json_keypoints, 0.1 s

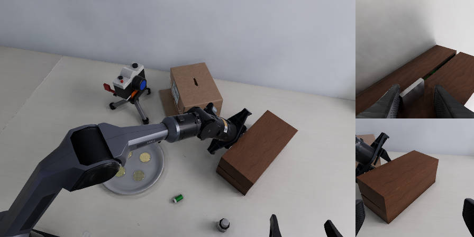R 176 -275 184, 96 14 -24, 15 -99 1, 100. L 439 -147 71, 46 -52 -72, 54 -48 69, 35. Camera 1 -67 688, 58 15 -80, 25 -97 0
{"right": {"points": [60.9, -292.8, 212.9, 166.9, -216.2, 183.2, 185.2, -334.6, 184.9]}, "left": {"points": [384.1, -85.1, 157.5, 454.4, -160.1, 89.9, 424.6, -133.9, 52.0]}}

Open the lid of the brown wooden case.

{"left": {"points": [365.2, -100.7, 185.9, 442.6, -171.1, 122.4, 424.9, -142.7, 87.6]}}
